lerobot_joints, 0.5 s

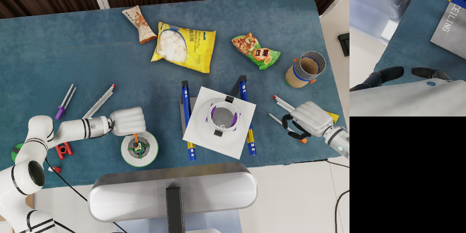R joints 26 -41 0 -81 61 -59 -138, 330 -387 170, -18 38 -91, 90 44 0, 12, tips 3 103 113, -13 117 145, -18 69 92, -34 75 80, -50 77 69. L joints -77 -79 24 -55 116 69 -28, 391 108 116, -18 -2 -98, 9 -100 1, 12, tips -3 101 112, 16 115 143, 20 69 88, 37 74 78, 53 78 69. Camera 199 -6 1119, 22 -3 -97, -11 -99 0
{"right_j1.pos": 26.0, "right_j2.pos": -40.6, "right_j3.pos": -0.1, "right_j4.pos": -80.7, "right_j5.pos": 60.6, "right_j6.pos": -58.9, "right_j7.pos": -137.8, "right_grip.pos": 11, "right_thumb_x.pos": 2.6, "right_thumb_y.pos": 103.2, "right_thumb_z.pos": 112.6, "right_index_x.pos": -12.5, "right_index_y.pos": 116.6, "right_index_z.pos": 144.6, "right_middle_x.pos": -17.9, "right_middle_y.pos": 69.4, "right_middle_z.pos": 92.4, "right_ring_x.pos": -34.4, "right_ring_y.pos": 74.8, "right_ring_z.pos": 80.5, "right_little_x.pos": -50.5, "right_little_y.pos": 76.9, "right_little_z.pos": 68.9, "left_j1.pos": -77.1, "left_j2.pos": -78.6, "left_j3.pos": 24.2, "left_j4.pos": -55.4, "left_j5.pos": 116.4, "left_j6.pos": 68.6, "left_j7.pos": -28.1, "left_grip.pos": 11, "left_thumb_x.pos": -2.8, "left_thumb_y.pos": 100.7, "left_thumb_z.pos": 112.4, "left_index_x.pos": 16.4, "left_index_y.pos": 114.8, "left_index_z.pos": 143.4, "left_middle_x.pos": 20.5, "left_middle_y.pos": 68.8, "left_middle_z.pos": 87.6, "left_ring_x.pos": 37.1, "left_ring_y.pos": 73.9, "left_ring_z.pos": 77.9, "left_little_x.pos": 53.2, "left_little_y.pos": 77.6, "left_little_z.pos": 69.1}

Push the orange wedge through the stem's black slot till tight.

{"right_j1.pos": 26.0, "right_j2.pos": -40.6, "right_j3.pos": -0.1, "right_j4.pos": -80.7, "right_j5.pos": 60.6, "right_j6.pos": -58.9, "right_j7.pos": -137.8, "right_grip.pos": 16, "right_thumb_x.pos": 2.6, "right_thumb_y.pos": 103.2, "right_thumb_z.pos": 112.6, "right_index_x.pos": -12.5, "right_index_y.pos": 116.3, "right_index_z.pos": 144.5, "right_middle_x.pos": -17.9, "right_middle_y.pos": 69.4, "right_middle_z.pos": 92.4, "right_ring_x.pos": -34.4, "right_ring_y.pos": 74.8, "right_ring_z.pos": 80.5, "right_little_x.pos": -50.5, "right_little_y.pos": 76.9, "right_little_z.pos": 68.9, "left_j1.pos": -77.2, "left_j2.pos": -76.6, "left_j3.pos": 23.7, "left_j4.pos": -61.4, "left_j5.pos": 115.7, "left_j6.pos": 66.7, "left_j7.pos": -24.1, "left_grip.pos": 0, "left_thumb_x.pos": -2.7, "left_thumb_y.pos": 100.6, "left_thumb_z.pos": 112.6, "left_index_x.pos": 16.4, "left_index_y.pos": 114.7, "left_index_z.pos": 143.3, "left_middle_x.pos": 20.5, "left_middle_y.pos": 68.8, "left_middle_z.pos": 87.6, "left_ring_x.pos": 37.1, "left_ring_y.pos": 73.9, "left_ring_z.pos": 77.9, "left_little_x.pos": 53.2, "left_little_y.pos": 77.6, "left_little_z.pos": 69.1}
